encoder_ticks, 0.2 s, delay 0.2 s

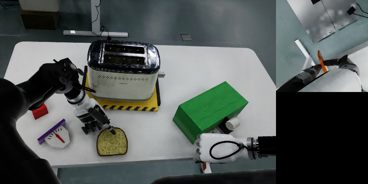R joints 79 -47 -31 123 -131 -2 -14, 241 -120 27, 0 0 -100, 49 87 -1, 2, tips 14 139 179, 21 164 203, 3 129 154, -17 138 147, -37 148 142. L joints -82 32 20 -62 16 -44 22, 349 162 40, -60 -69 -41, 42 17 -89, 28, tips -22 105 198, -27 168 207, -4 124 152, 14 136 145, 32 148 139. Camera -3 196 690, 62 -16 -77, -11 -99 12
2947,1509,1696,3445,556,2024,1891,2,14,139,179,21,164,203,3,129,154,-17,138,147,-37,148,142,1118,2407,2271,1347,2233,1543,2298,28,-22,105,198,-27,168,207,-4,124,152,14,136,145,32,148,139

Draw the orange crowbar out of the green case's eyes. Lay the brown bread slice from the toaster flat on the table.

2947,1509,1696,3445,556,2024,1891,0,14,138,179,21,164,203,3,129,154,-17,138,147,-37,148,142,1122,2400,2269,1393,2246,1507,2281,34,-22,105,198,-27,168,207,-4,124,152,14,136,145,32,148,139
